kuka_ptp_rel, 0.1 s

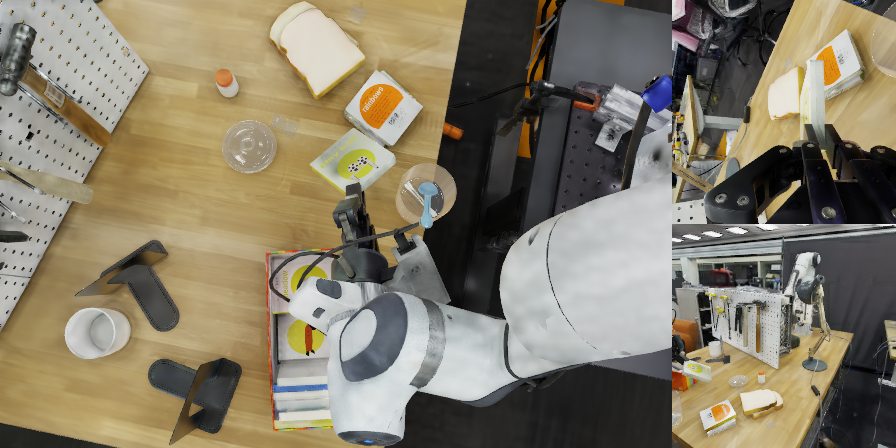R joints 42 29 -2 -120 -51 106 41, 463 140 179, 20 -84 -50, -43 39 -82, 12. Camera 455 297 1063, 3 -13 -99, -98 -21 0

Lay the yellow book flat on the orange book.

PTP_REL {A1 -1.20, A2 1.25, A3 -0.69, A4 1.78, A5 1.98, A6 -1.31, A7 0.14}
GRIP(0.0)
